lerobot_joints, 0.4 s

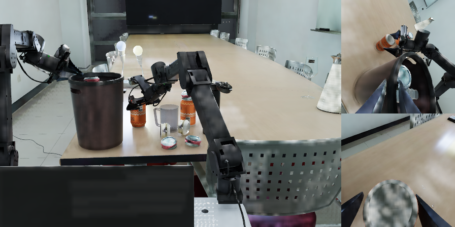R joints 21 139 119 -21 -25 -21, 575 -7 88, 47 65 -60, 80 -60 -2, 86. L joints 3 105 97 -48 56 0, 438 190 244, 37 -80 -46, -41 -59 70, 19. Camera -854 -151 488, 96 0 -29, 0 -100 -1
{"right_j1.pos": 20.5, "right_j2.pos": 139.4, "right_j3.pos": 119.5, "right_j4.pos": -20.6, "right_j5.pos": -25.5, "right_j6.pos": -20.8, "right_grip.pos": 97, "left_j1.pos": 3.4, "left_j2.pos": 105.1, "left_j3.pos": 97.2, "left_j4.pos": -48.0, "left_j5.pos": 55.8, "left_j6.pos": -0.4, "left_grip.pos": 21}

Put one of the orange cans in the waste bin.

{"right_j1.pos": 20.4, "right_j2.pos": 139.5, "right_j3.pos": 120.0, "right_j4.pos": -20.5, "right_j5.pos": -24.7, "right_j6.pos": -20.2, "right_grip.pos": 73, "left_j1.pos": 3.4, "left_j2.pos": 105.1, "left_j3.pos": 97.2, "left_j4.pos": -48.0, "left_j5.pos": 55.8, "left_j6.pos": -0.4, "left_grip.pos": 16}
